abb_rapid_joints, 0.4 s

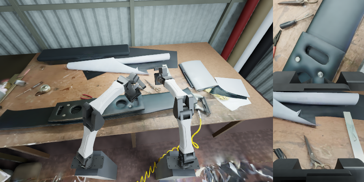R joints 11 135 120 -25 1 -1, 607 -198 113, 76 11 -65, 17 -99 2, 26. L joints -36 125 126 -70 4 18, 379 34 164, 26 -27 -93, -81 -58 -6, 30. Camera -110 -13 872, 63 1 -77, 0 -100 0
T_ROB_R: MoveAbsJ [10.6,134.7,119.6,-25.0,1.3,-0.6], vmax, fine, tool0;
T_ROB_R: g_MoveTo 25.9;
T_ROB_L: MoveAbsJ [-35.8,124.7,126.3,-69.9,3.6,18.5], vmax, fine, tool0;
T_ROB_L: g_MoveTo 29.5;

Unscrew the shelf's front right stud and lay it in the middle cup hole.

T_ROB_R: MoveAbsJ [10.8,137.5,119.3,-26.8,0.4,0.0], vmax, fine, tool0;
T_ROB_R: g_MoveTo 26.0;
T_ROB_L: MoveAbsJ [-35.8,126.8,126.7,-73.7,4.4,19.1], vmax, fine, tool0;
T_ROB_L: g_MoveTo 30.0;
